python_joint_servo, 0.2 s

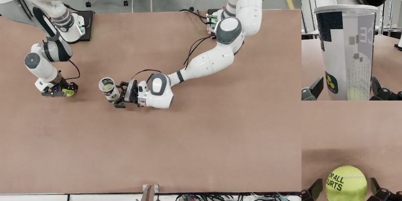R joints 1 14 3 -149 -1 163 6, 436 -486 24, 0 0 -100, 2 -100 0, 85. L joints -10 92 -69 -67 -24 153 116, 481 -208 94, -21 -96 -19, -98 21 0, 85. Camera 864 34 1031, -34 -2 -94, 1 100 -2
right.servo_j([0.020, 0.239, 0.054, -2.598, -0.024, 2.851, 0.101])
right.gripper.move(0.085)
left.servo_j([-0.176, 1.602, -1.207, -1.174, -0.413, 2.673, 2.025])
left.gripper.move(0.085)

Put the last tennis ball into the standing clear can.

right.servo_j([0.020, 0.229, 0.054, -2.607, -0.025, 2.851, 0.105])
